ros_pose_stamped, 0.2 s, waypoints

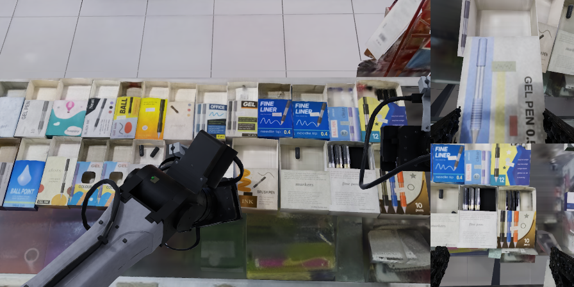R 315 -258 206, 44 -1 -90, -2 -100 0, 94. L 241 65 135, 30 -21 -93, 14 -95 26, 63. Camera -16 19 846, 47 6 -88, 3 -100 -5
right_pose: {position: {x: 0.3155, y: -0.2579, z: 0.2061}, orientation: {x: 0.975, y: -0.011, z: 0.224, w: 0.005}}
right_gripper: {position: 0.0937}
left_pose: {position: {x: 0.2410, y: 0.0647, z: 0.1353}, orientation: {x: 0.978, y: 0.090, z: 0.143, w: 0.120}}
left_gripper: {position: 0.0635}

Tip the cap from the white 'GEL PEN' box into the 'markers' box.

right_pose: {position: {x: 0.3152, y: -0.2579, z: 0.2059}, orientation: {x: 0.975, y: -0.011, z: 0.224, w: 0.004}}
right_gripper: {position: 0.0938}
left_pose: {position: {x: 0.2609, y: 0.0955, z: 0.1304}, orientation: {x: 0.963, y: 0.056, z: 0.254, w: 0.077}}
left_gripper: {position: 0.0573}
